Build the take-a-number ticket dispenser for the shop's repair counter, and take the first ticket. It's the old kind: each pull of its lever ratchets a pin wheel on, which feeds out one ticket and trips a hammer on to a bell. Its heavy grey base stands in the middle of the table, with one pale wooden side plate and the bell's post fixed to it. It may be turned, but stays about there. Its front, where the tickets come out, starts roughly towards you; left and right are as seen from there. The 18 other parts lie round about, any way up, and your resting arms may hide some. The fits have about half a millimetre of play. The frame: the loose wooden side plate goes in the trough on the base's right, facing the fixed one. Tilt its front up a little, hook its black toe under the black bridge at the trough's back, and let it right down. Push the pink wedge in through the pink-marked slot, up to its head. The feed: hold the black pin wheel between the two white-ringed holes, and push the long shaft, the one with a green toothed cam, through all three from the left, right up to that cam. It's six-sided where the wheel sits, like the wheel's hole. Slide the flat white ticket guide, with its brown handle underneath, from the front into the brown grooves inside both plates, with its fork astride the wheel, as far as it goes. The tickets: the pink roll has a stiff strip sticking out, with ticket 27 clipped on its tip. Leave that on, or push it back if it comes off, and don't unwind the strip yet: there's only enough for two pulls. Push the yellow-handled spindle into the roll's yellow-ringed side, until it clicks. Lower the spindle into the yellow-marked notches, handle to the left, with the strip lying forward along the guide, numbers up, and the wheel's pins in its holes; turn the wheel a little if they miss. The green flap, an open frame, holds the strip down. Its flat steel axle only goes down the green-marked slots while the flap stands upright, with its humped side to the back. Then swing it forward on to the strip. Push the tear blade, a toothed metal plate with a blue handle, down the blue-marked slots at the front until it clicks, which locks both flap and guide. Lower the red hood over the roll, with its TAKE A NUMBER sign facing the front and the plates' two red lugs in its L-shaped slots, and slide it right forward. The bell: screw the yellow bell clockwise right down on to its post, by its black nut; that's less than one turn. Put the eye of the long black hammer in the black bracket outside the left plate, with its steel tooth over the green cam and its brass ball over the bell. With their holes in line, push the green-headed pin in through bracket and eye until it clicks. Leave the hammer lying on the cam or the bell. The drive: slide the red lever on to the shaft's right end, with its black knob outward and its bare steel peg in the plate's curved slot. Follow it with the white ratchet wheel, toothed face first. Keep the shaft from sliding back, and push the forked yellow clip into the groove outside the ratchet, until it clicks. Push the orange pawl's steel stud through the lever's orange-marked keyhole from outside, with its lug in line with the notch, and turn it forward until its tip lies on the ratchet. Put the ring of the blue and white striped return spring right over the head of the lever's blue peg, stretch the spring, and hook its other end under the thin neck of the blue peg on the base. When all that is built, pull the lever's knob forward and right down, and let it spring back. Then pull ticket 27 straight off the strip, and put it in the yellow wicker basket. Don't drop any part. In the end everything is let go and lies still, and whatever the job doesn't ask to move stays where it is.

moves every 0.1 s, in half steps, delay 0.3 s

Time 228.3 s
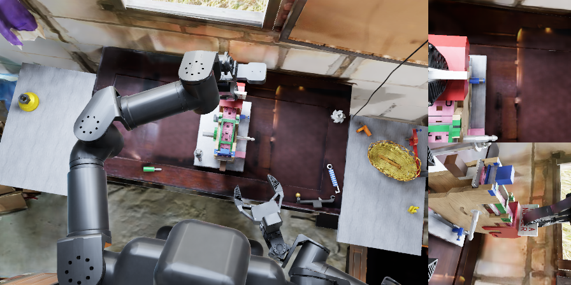C579 R529805283470524592595501531095e612752187 L517790342526597497487500401008e437727297

hold
hold
hold
hold
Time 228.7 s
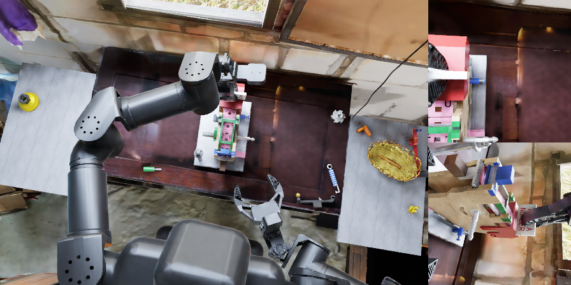C579 R529805283470524592595501531095e612752187 L517792342526597497487500401008e436727296

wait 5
L499500496
L498500490
L498500492
L498500492
L498498490
L498498490
L498498490
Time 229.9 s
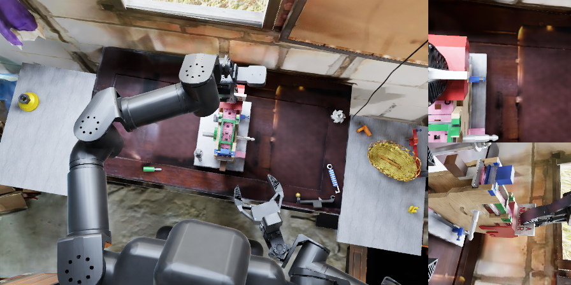C579 R529805283470524592595501531095e612752187 L517792341525597497487501401008e436728296

L498498490
L498498492
L499498496
hold
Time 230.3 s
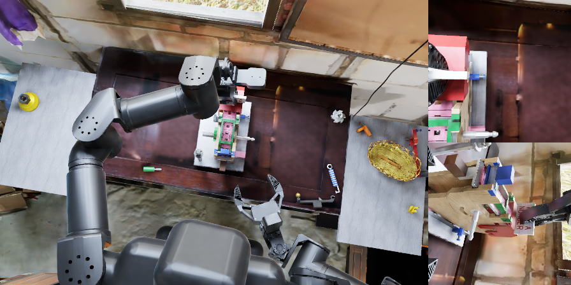C579 R529805283470524592595501531095e612752187 L517792339525597497487500401008e435728296

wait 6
L502498498500500500522
L502498498500500500522
L500500500500502500519
L497502505500500500508
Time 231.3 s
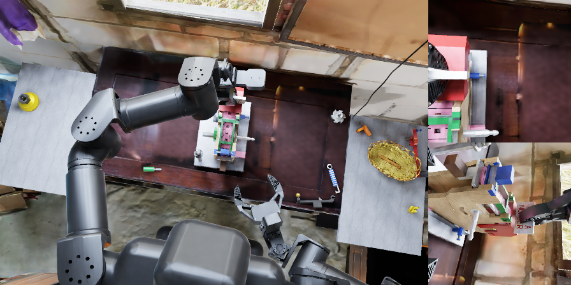C579 R529805283470524592595501531095e612752187 L516792338525597497487500401009e435728296

L497502507
L495502507
L497504505
L497504505
